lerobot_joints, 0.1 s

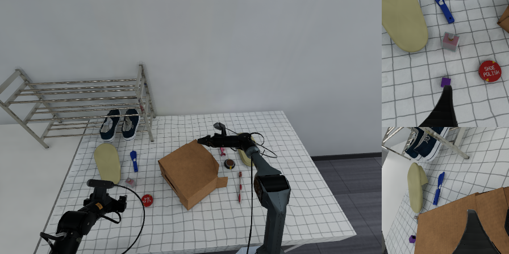R joints 1 123 -96 74 59 -47, 499 -91 184, 34 84 -42, 41 -53 -74, 33. L joints -9 45 -42 -1 52 -1, 215 268 212, 61 -7 -79, -13 -99 -1, 77. Camera -73 -9 926, 67 -3 -74, -4 -100 1
{"right_j1.pos": 0.8, "right_j2.pos": 122.8, "right_j3.pos": -95.5, "right_j4.pos": 74.4, "right_j5.pos": 59.0, "right_j6.pos": -47.2, "right_grip.pos": 33, "left_j1.pos": -8.7, "left_j2.pos": 45.4, "left_j3.pos": -41.6, "left_j4.pos": -1.0, "left_j5.pos": 52.1, "left_j6.pos": -1.2, "left_grip.pos": 78}

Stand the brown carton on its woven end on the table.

{"right_j1.pos": 0.5, "right_j2.pos": 122.5, "right_j3.pos": -92.9, "right_j4.pos": 77.1, "right_j5.pos": 56.2, "right_j6.pos": -50.8, "right_grip.pos": 34, "left_j1.pos": -8.8, "left_j2.pos": 45.4, "left_j3.pos": -41.4, "left_j4.pos": -0.9, "left_j5.pos": 52.2, "left_j6.pos": -1.2, "left_grip.pos": 78}
